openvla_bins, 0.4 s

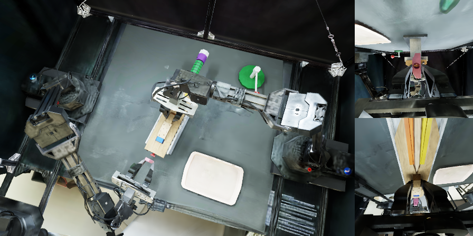R -23 -3 820, -10 46 88, 90 42 -12, 20. L -101 158 799, 39 -65 65, -90 -43 12, 25. Camera 936, 0 -25 -97

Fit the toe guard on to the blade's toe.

128 128 128 128 128 128 47 129 126 129 128 128 128 0
